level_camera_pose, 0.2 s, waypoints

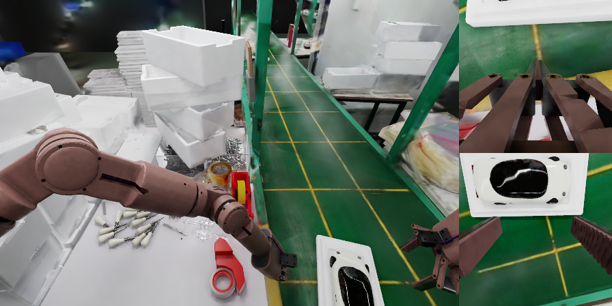R 412 518 237, -20 98 5, 29 1 96, 81. L 155 623 272, 46 88 10, -18 20 -96, 0. Base. Camera 675, 0 61 79, 100 0 0
R603629309480598505529501596081 L539656318546588510482520404000 B500500500

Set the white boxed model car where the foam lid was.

R603631309480598506528500596081
